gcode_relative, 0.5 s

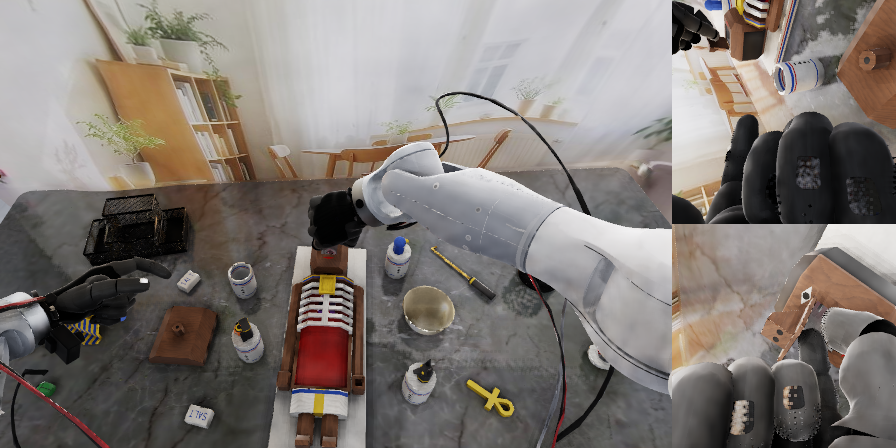R 565 -19 119, 8 -13 -99, -35 -93 10, 5, tips -3 -146 209, 4 -146 189, -6 -114 116, 1 -118 100, 4 -112 83. L 434 272 172, 9 -99 7, 72 1 -69, 59, tips -36 130 201, -24 202 194, -14 134 98, -5 130 90, 3 129 80. Camera 98 -12 714, 66 -1 -75, -1 -100 0

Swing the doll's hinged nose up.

T1 G91 G1 X12.9 Y-0.9 Z3.7 A-0.1 B-0.1 C0.1 S5.1
T2 G91 G1 X0.0 Y0.0 Z0.0 A0.0 B0.0 C0.0 S60.2
